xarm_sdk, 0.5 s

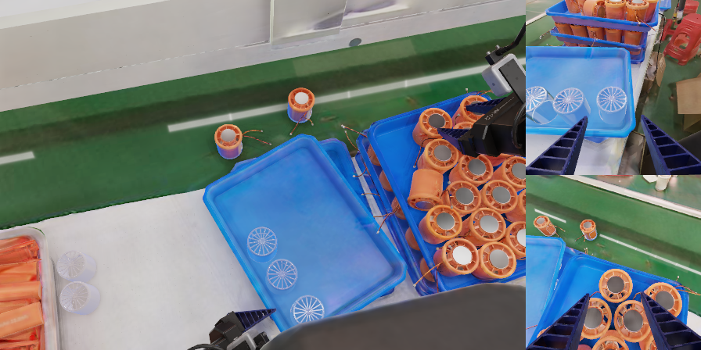R 430 -356 235, 62 30 -72, 44 -90 0, 68. L 170 -8 147, 34 -82 -46, -92 -38 0, 69. Camera 144 31 885, 37 -8 -93, -21 -98 0
right.set_servo_cartesian([430.3, -356.1, 234.6, -180.0, -43.7, 26.1])
right.set_gripper_position(556)
left.set_servo_cartesian([170.2, -8.4, 146.9, 179.8, -62.4, -67.5])
left.set_gripper_position(570)

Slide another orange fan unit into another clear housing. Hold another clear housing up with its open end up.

right.set_servo_cartesian([441.5, -352.5, 209.0, -180.2, -43.8, 26.1])
right.set_gripper_position(561)
left.set_servo_cartesian([180.0, -30.0, 127.6, 179.6, -62.4, -65.3])
left.set_gripper_position(563)
